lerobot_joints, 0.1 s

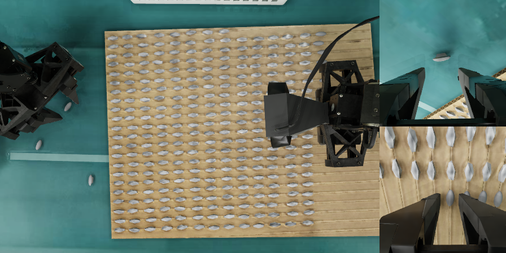R joints -8 2 43 -1 45 -11, 46 -193 19, 1 -1 -100, 100 6 1, 12. L joints 26 -11 57 -18 39 -96, 64 242 31, -13 -18 -97, 72 -69 3, 29. Camera -5 10 686, 5 3 -100, 1 -100 -3
{"right_j1.pos": -8.5, "right_j2.pos": 2.2, "right_j3.pos": 43.0, "right_j4.pos": -1.3, "right_j5.pos": 45.0, "right_j6.pos": -11.4, "right_grip.pos": 21, "left_j1.pos": 26.4, "left_j2.pos": -10.7, "left_j3.pos": 57.5, "left_j4.pos": -18.1, "left_j5.pos": 38.7, "left_j6.pos": -96.2, "left_grip.pos": 51}

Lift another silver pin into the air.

{"right_j1.pos": -8.5, "right_j2.pos": 2.2, "right_j3.pos": 43.0, "right_j4.pos": -1.3, "right_j5.pos": 45.0, "right_j6.pos": -11.4, "right_grip.pos": 20, "left_j1.pos": 32.9, "left_j2.pos": -11.2, "left_j3.pos": 61.0, "left_j4.pos": -31.8, "left_j5.pos": 35.7, "left_j6.pos": -84.9, "left_grip.pos": 50}
